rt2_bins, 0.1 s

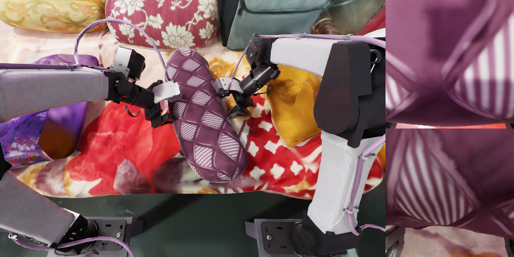R 391 -106 148, -19 60 -77, 97 21 -7, 90. L 364 76 175, 17 -63 -76, -97 -23 -3, 90. Camera 55 -3 648, 45 1 -90, 1 -100 -1

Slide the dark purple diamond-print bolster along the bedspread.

0 128 126 127 125 129 128 0 129 128 132 127 126 128 0
